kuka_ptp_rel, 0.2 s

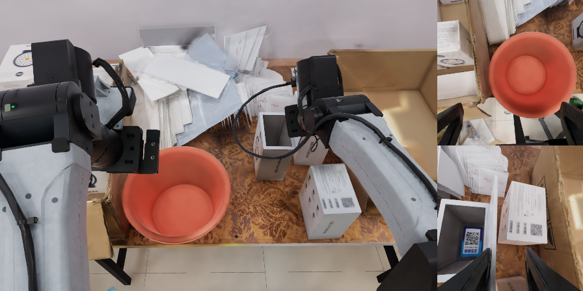R joints 8 92 81 -39 16 -2, 436 -157 228, 65 -20 -73, -2 -97 25, 37. L joints 12 77 97 -84 6 12, 274 209 314, 46 -2 -89, -3 -100 1, 98. Camera -9 51 720, 60 -1 -80, -1 -100 0

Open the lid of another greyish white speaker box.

R: PTP_REL {A1 -0.44, A2 1.33, A3 6.30, A4 -6.16, A5 -2.65, A6 1.70}
R: GRIP(36.1)
